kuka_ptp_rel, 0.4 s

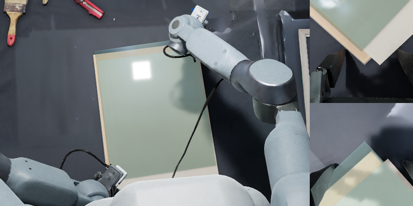R joints -11 84 -67 31 142 -8 47, 559 -140 5, 17 -13 -98, -59 -81 0, 95. L joints 17 -51 105 -102 -84 7 -43, 120 152 11, 12 -12 -99, -70 -72 0, 71. Camera 104 22 1459, 18 -2 -98, -9 -100 0

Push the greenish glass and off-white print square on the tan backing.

R: PTP_REL {A1 0.31, A2 -0.99, A3 0.63, A4 0.70, A5 1.29, A6 -2.96, A7 0.54}
R: GRIP(93.9)
L: PTP_REL {A1 0.05, A2 -0.05, A3 -0.03, A4 0.00, A5 -0.01, A6 0.00, A7 -0.07}
L: GRIP(70.6)
